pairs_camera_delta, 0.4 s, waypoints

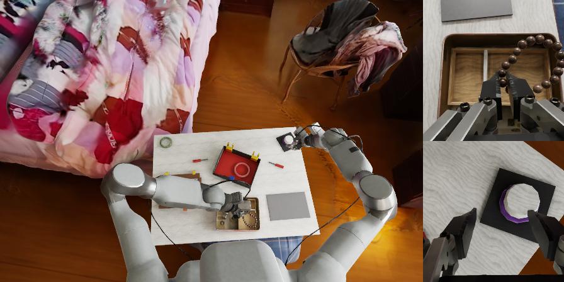R 413 8 1432, -32 6 95, 73 -61 29, 57. L 160 328 1269, 51 38 77, 4 89 -46, 8. Camera 1391, -1 -44 -90

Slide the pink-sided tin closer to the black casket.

R: position x=+26 y=-22 z=+12 rotation rx=+0.5 ry=+0.8 rz=+4.1 grip=+1 | L: position x=-1 y=-1 z=+1 rotation rx=+0.0 ry=-0.1 rz=-0.2 grip=-8
